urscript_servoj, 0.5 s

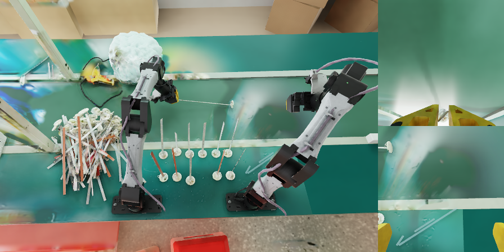R joints -41 90 109 -88 -18 -37, 273 -403 296, 46 1 -89, -1 -100 -2, 94. L joints -9 144 130 -72 31 -97, 485 73 56, 0 -51 -86, 100 -4 2, 8. Camera -183 17 980, 49 0 -87, -2 -100 -1
servoj([-0.7208, 1.5703, 1.8958, -1.5305, -0.3107, -0.6398]) # right
rq_move(0) # right
servoj([-0.1507, 2.5062, 2.2698, -1.2545, 0.5399, -1.6962]) # left
rq_move(235) # left

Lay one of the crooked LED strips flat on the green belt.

servoj([-0.1518, 2.5496, 2.2275, -1.1840, 0.5753, -1.7381]) # left
rq_move(255) # left
